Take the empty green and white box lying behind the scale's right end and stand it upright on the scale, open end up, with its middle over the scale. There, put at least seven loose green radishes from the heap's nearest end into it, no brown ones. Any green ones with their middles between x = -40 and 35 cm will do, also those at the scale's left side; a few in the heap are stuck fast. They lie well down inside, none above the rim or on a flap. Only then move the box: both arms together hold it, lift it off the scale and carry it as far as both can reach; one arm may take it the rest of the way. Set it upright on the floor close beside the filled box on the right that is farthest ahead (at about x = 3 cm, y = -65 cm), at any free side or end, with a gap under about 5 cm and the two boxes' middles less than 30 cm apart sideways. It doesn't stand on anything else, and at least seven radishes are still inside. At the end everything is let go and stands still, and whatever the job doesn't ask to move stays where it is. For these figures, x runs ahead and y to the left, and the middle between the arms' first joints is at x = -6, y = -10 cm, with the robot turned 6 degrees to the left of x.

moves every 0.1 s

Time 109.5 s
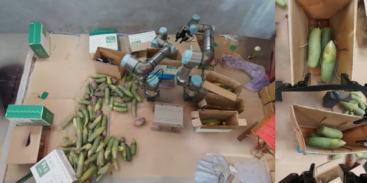C563 R608896593460591488408461507050 L572908571514599504503496600063

L498489499
L499494500
L499496500
L500497500
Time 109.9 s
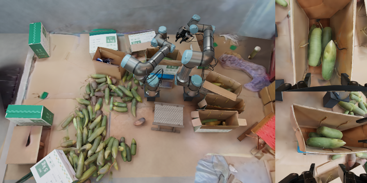C563 R608896593460591488408461507050 L572906571515599503504496600063

hold
hold
hold
hold
hold
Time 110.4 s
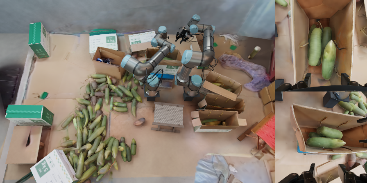C563 R608896593460591488408461507050 L572905571515599503504496600063

L486501508500495500511
L473501516500491500511
L449501528500484500511
L431501537500478500511
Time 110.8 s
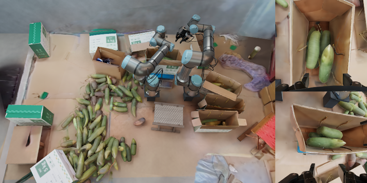C563 R608896593460591488408461507050 L566905575515599504497496600071

L414501538500474499505
L402501536500471499500
L393501526499470499500
L387500516499470499500
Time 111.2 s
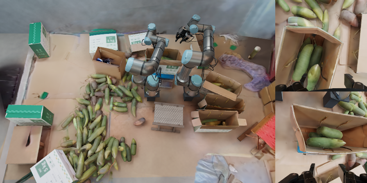C563 R608896593460591488408461507050 L544906584514599507474496597074

L385501504499470499500
L384501494500471499500
L385502484500472499500
L385504477500472499500
